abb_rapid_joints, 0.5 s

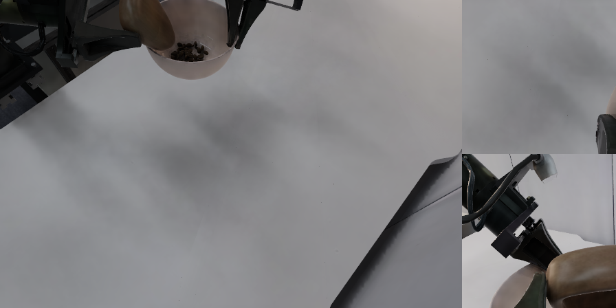R joints 12 76 -9 -31 -62 21, 280 -147 259, 76 64 -10, 62 -77 -18, 76. L joints -34 113 -82 -41 37 40, 365 -42 193, 21 -60 -77, -76 -60 27, 4. Camera 611 -330 545, -30 34 -89, 75 66 0
T_ROB_R: MoveAbsJ [11.6,76.3,-9.5,-31.3,-61.6,21.0], vmax, fine, tool0;
T_ROB_R: g_MoveTo 76.0;
T_ROB_L: MoveAbsJ [-33.7,113.2,-82.4,-40.5,36.7,40.4], vmax, fine, tool0;
T_ROB_L: g_MoveTo 4.3;

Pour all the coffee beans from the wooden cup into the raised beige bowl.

T_ROB_R: MoveAbsJ [11.9,76.0,-9.4,-30.4,-60.6,20.9], vmax, fine, tool0;
T_ROB_R: g_MoveTo 35.5;
T_ROB_L: MoveAbsJ [-33.0,113.2,-83.4,-40.4,38.1,41.2], vmax, fine, tool0;
T_ROB_L: g_MoveTo 0.0;
